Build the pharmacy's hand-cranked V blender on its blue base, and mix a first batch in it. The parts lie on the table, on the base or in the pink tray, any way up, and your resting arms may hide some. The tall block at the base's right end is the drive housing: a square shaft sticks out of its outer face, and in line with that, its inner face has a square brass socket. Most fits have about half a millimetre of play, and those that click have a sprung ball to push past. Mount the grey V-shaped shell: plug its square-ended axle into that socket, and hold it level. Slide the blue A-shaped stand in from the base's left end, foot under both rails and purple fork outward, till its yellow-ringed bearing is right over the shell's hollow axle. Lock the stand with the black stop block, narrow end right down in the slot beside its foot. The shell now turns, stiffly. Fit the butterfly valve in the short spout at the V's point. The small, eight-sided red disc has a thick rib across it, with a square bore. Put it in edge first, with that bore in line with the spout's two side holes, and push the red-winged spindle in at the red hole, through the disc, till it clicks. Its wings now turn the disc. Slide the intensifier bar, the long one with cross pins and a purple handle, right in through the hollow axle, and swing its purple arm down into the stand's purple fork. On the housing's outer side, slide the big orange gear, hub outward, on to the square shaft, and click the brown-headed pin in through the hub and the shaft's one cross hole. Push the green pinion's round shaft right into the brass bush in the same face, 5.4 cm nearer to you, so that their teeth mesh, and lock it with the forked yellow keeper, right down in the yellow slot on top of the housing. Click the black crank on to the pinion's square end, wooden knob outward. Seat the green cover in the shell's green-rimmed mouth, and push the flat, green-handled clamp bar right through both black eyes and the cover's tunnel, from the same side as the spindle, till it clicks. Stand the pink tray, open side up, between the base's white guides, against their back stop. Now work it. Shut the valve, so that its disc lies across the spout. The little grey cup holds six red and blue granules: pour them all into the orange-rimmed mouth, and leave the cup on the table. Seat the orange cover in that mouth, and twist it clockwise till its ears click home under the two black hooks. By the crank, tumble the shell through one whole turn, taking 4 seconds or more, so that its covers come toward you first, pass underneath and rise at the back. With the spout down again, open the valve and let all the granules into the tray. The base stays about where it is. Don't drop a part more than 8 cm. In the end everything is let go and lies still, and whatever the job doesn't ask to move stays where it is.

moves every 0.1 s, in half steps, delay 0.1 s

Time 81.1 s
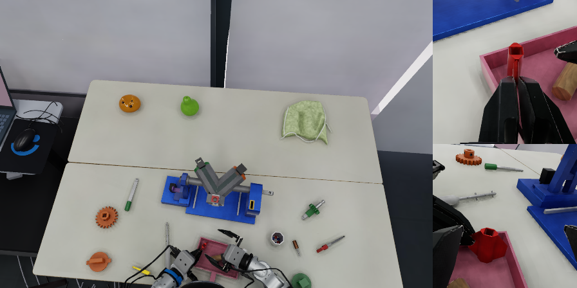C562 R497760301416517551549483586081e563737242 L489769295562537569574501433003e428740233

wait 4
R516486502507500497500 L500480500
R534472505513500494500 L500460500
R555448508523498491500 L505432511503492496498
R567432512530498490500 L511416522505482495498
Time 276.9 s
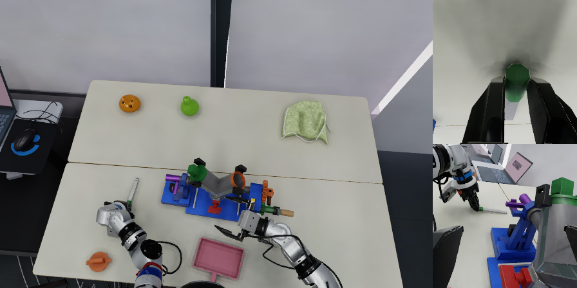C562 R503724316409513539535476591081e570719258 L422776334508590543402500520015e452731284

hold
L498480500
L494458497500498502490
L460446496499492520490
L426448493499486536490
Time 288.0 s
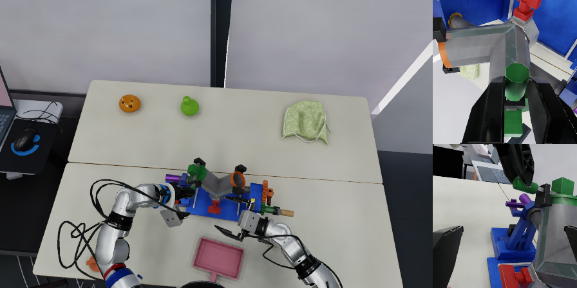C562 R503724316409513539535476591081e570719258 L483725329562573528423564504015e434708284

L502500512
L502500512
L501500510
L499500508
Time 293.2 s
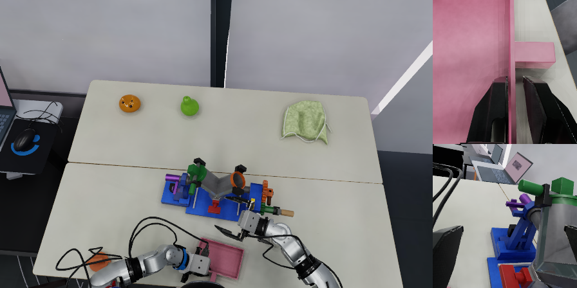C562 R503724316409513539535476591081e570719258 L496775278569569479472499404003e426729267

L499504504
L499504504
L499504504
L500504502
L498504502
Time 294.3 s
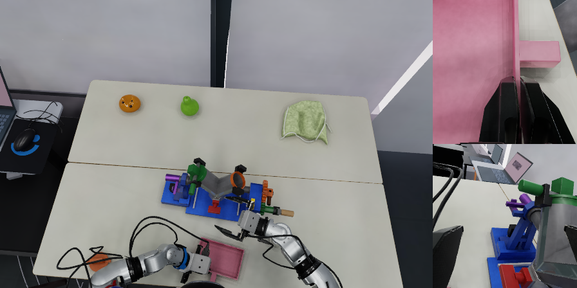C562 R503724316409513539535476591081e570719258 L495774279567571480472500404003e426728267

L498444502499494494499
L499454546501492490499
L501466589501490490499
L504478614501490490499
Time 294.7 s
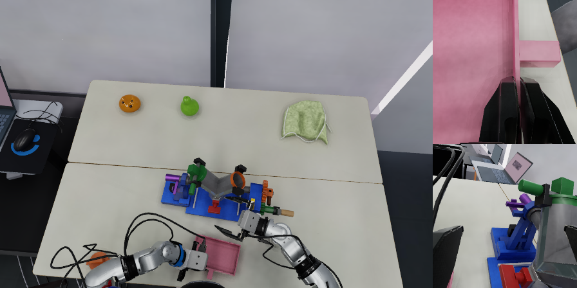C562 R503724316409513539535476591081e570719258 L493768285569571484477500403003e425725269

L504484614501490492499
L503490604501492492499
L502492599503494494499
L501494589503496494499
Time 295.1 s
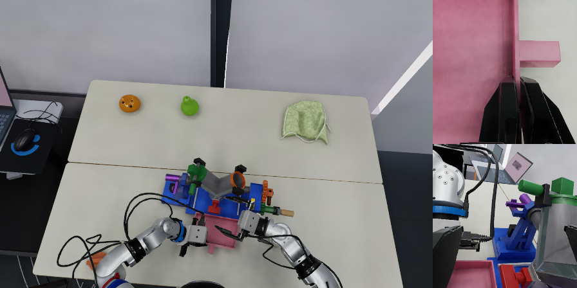C562 R503724316409513539535476591081e570719258 L494768302571569486482499402003e431726276

L503494579505498495499
L503496561505498495499
L503496551505500497499
L504492531
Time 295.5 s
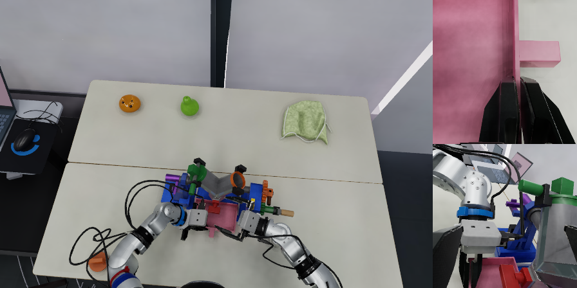C562 R503724316409513539535476591081e570719258 L494769313571569487484499401003e438727280

L504488517505502497499
L503486508505502495499
L507484507505502495499
L507484507505502495499
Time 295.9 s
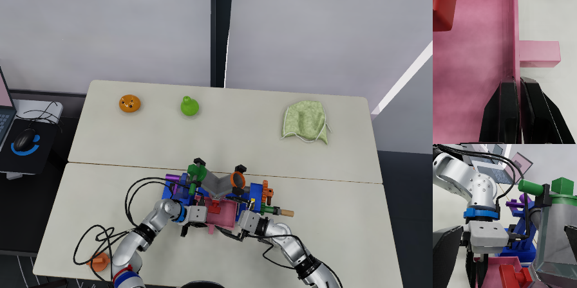C562 R503724316409513539535476591081e570719258 L493770315571569487484498401003e439727281

L507484505505502495499
L507484505505502495499
L505488505
L501492504
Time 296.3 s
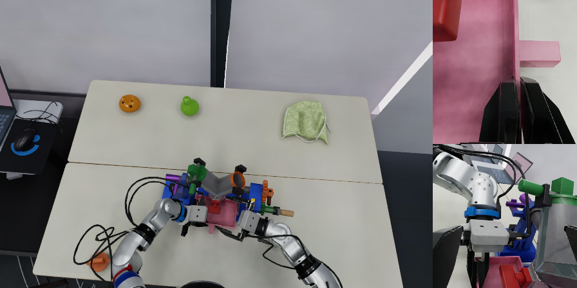C562 R503724316409513539535476591081e570719258 L494768315572568488483500401003e439727281

L500496502
hold
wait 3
L502504500
L500512500
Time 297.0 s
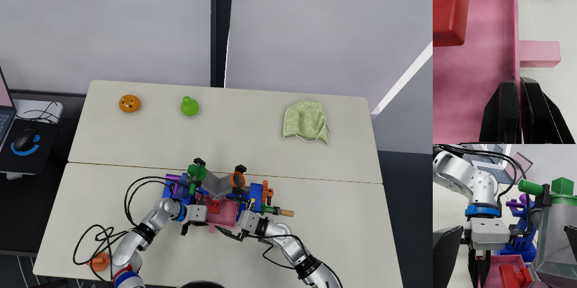C562 R503724316409513539535476591081e570719258 L494768315572568488483501401003e439727282

L500516500
L500518500
L500524502
L498524500
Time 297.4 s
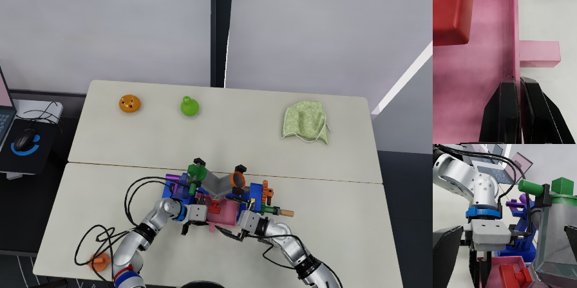C562 R503724316409513539535476591081e570719258 L495769316574567489484502401003e440727282

L497522504
L497518506
L497516504
L499512508
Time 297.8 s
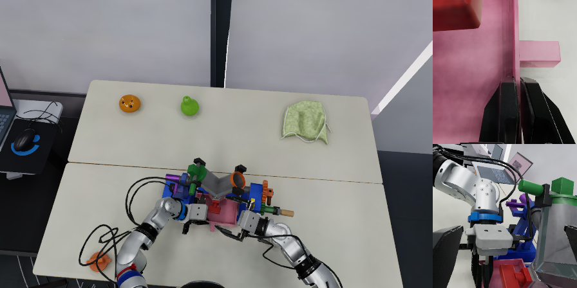C562 R503724316409513539535476591081e570719258 L495771318574567489484501401003e443728282

L499510510
L499510508
L496510501
L498508498
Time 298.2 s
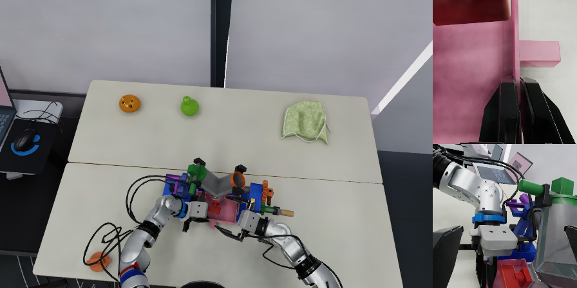C562 R503724316409513539535476591081e570719258 L495771319574567489484501401003e444728283

L498508498
L498508498
L498508498
L498506498
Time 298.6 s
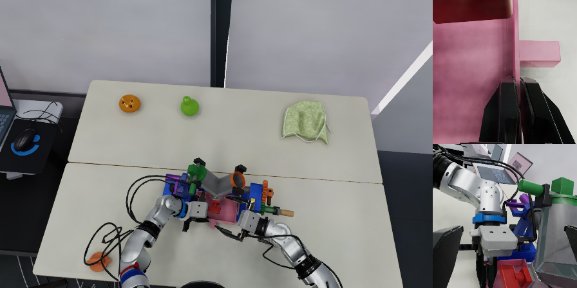C562 R503724316409513539535476591081e570719258 L495772319573567489484501401003e445728283

L498504498
hold
hold
hold
L500500500498500500516
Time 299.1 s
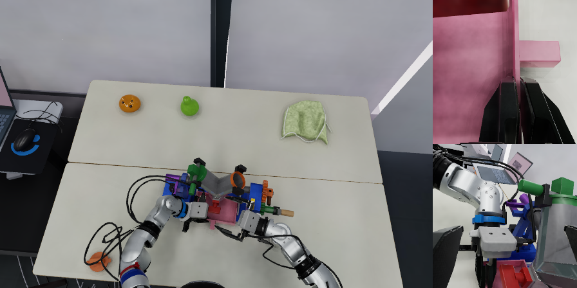C562 R503724316409513539535476591081e570719258 L495772319573568488483501401003e445728284

L500500500498500500516
L500502500500500500512
hold
hold
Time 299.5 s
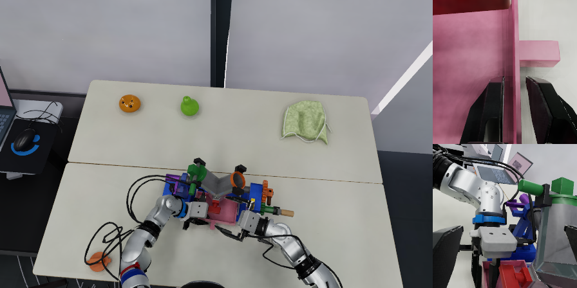C562 R503724316409513539535476591081e570719258 L495772319572568488483501401017e445728284

hold
hold
L484496502
L469492504
L463490507
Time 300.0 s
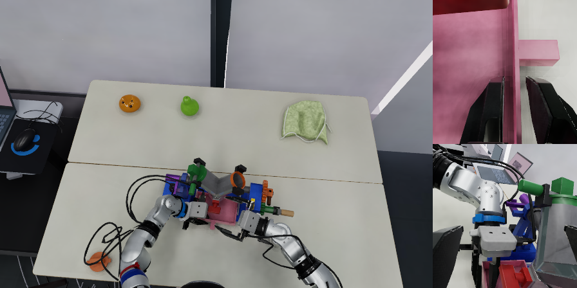C562 R503724316409513539535476591081e570719258 L492772319572569488482501402017e444728283

L467488507
L481492505
L491492505
L498496502
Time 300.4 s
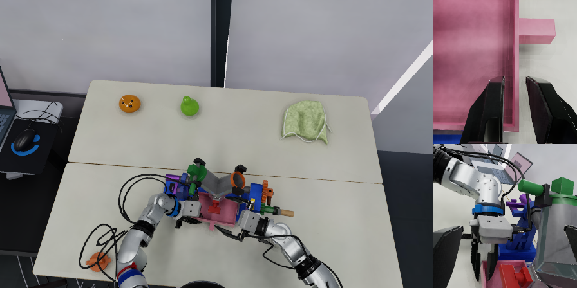C562 R503724316409513539535476591081e570719258 L488771320572569488482501402017e443727283

L500496502
L500496502
L500496502
L500496502
hold
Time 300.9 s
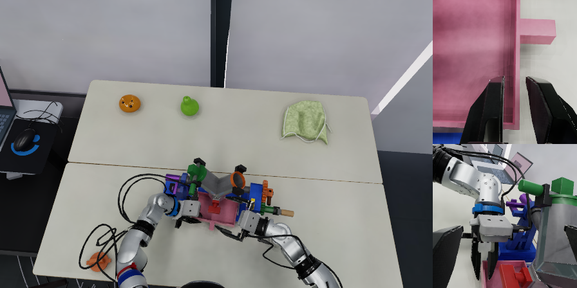C562 R503724316409513539535476591081e570719258 L488771320572568488483501402017e443727283

hold
hold
hold
L495486491
L492472483502498500500
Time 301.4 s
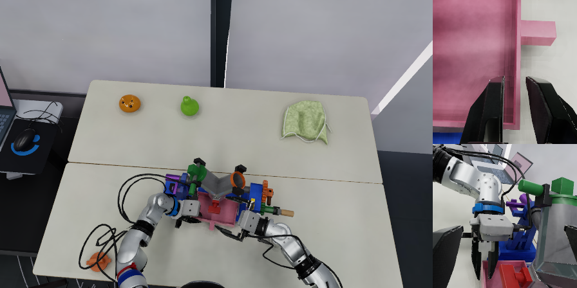C562 R503724316409513539535476591081e570719258 L488770320572568488483501401017e440726282

L496462471504496501500
L509458467507496497500
L518460462509494493500
L522462463513490492500
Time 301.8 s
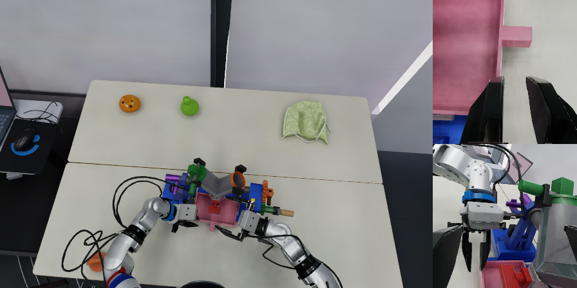C562 R503724316409513539535476591081e570719258 L487764314573568492486503401017e432724278

L526470461520482489500
L530474462524478487500
L533480464527472482483
L535480469529470478483
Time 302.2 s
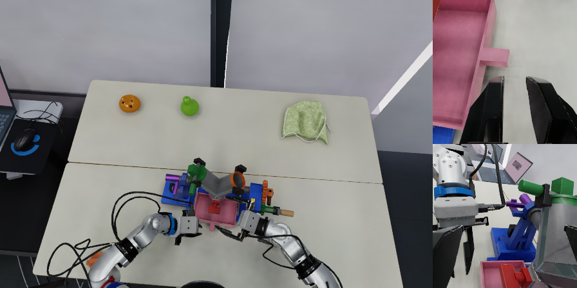C562 R503724316409513539535476591081e570719258 L490762307577563509500515401007e425725270

L530484474530464476494
L527484478530462474500
L520496489528454472500
L514506500529450470500
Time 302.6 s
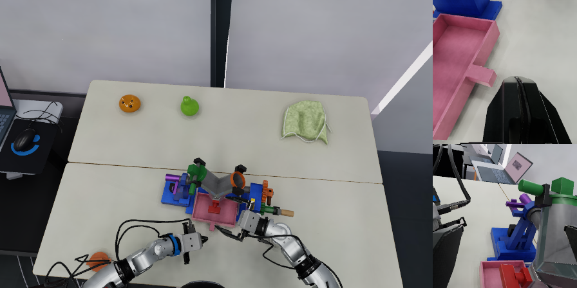C562 R503724316409513539535476591081e570719258 L495762302579547540531526409000e423731259

L510522518522458475500
L504538527515472482500
L499544532509486493500
L499542524505494497500
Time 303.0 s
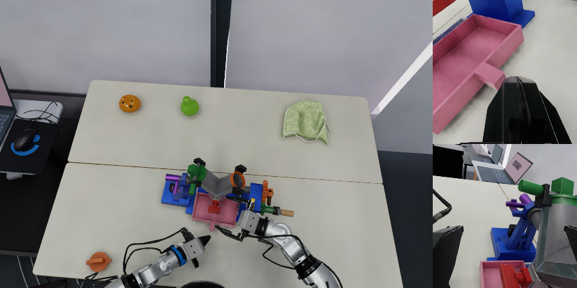C562 R503724316409513539535476591081e570719258 L496767307575535557549528418000e426737254

L501528510
L504512499
L505504493
L507500493
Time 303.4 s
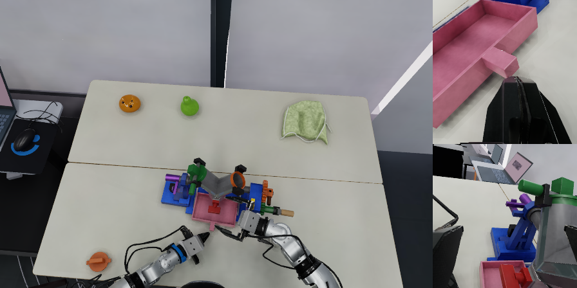C562 R503724316409513539535476591081e570719258 L495770308574535558550528418000e428739254

L507500493
L507500493
L505500493
L503500494
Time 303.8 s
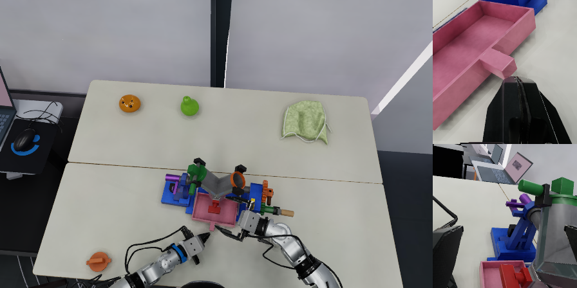C562 R503724316409513539535476591081e570719258 L495770308574534557549529418000e428739254

L503500496
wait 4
L501500504
L505502511500498500500
L504502515
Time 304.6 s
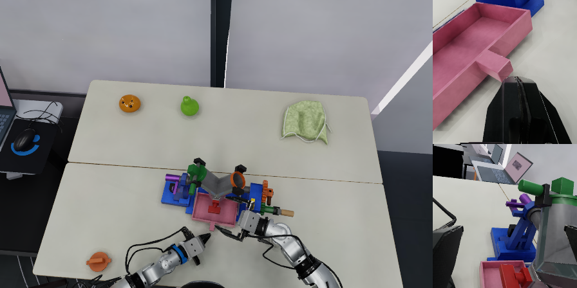C562 R503724316409513539535476591081e570719258 L496770308575534557549529418000e428740255

L501504518
L499504520
L499502518
L499502518
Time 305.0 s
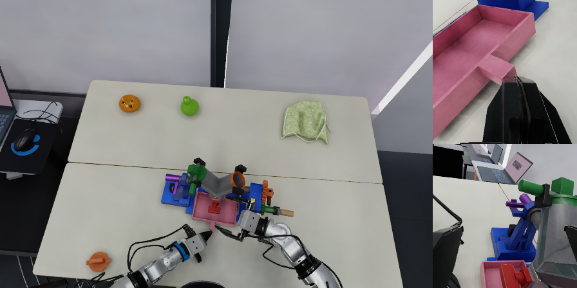C562 R503724316409513539535476591081e570719258 L497770310575534557549529418000e429740256

L499502520
L499500520
L497500522
L499498524
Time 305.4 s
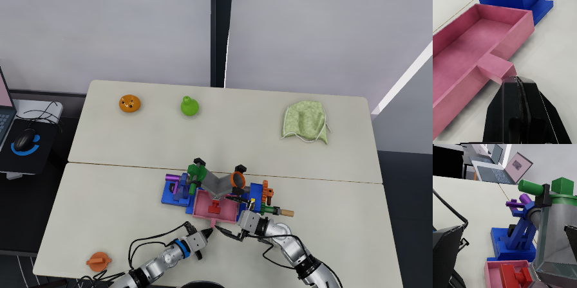C562 R503724316409513539535476591081e570719258 L498770312575534557548530418000e431741258

L499498524
L499498522
L497500522
L499498522
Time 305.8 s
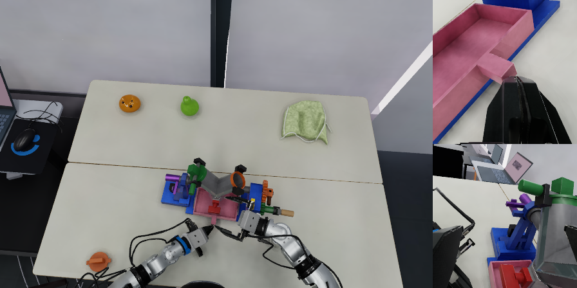C562 R503724316409513539535476591081e570719258 L498770315575534556548530418000e432741259

L499498524
L499496524
L499496524
L499494524
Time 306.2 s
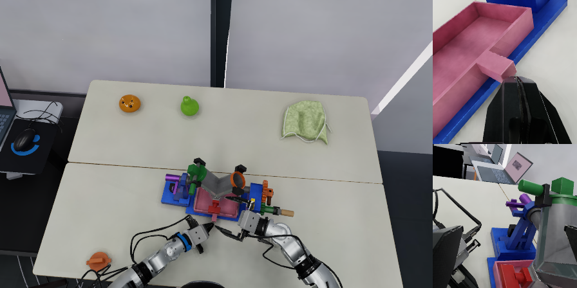C562 R503724316409513539535476591081e570719258 L499771317575535556548530418000e433741261

L501494524
L499494524
L499494524
L499494524
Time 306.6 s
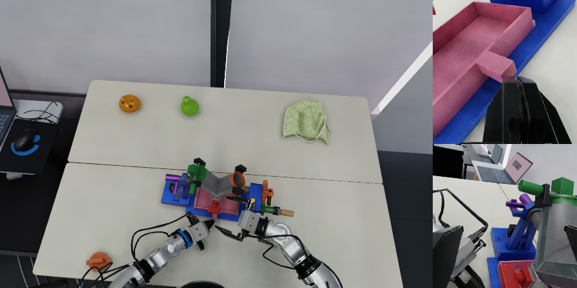C562 R503724316409513539535476591081e570719258 L499771320575535556548530418000e434741263

L499494522
L498494516
L498492514
L496490514
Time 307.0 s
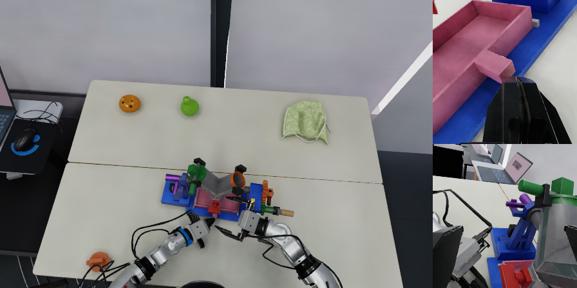C562 R503724316409513539535476591081e570719258 L500771321575535556548529417000e435741263

L496492514
L496490514
L496490514
L500500500500500500500
hold
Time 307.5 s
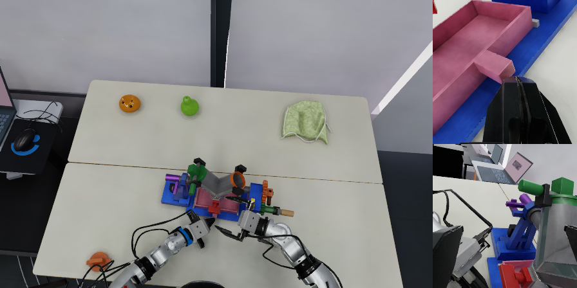C562 R503724316409513539535476591081e570719258 L500771321575536555548528417000e435741263

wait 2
L497498479
L494496459
L495482437503488490500
L498468429507478483500
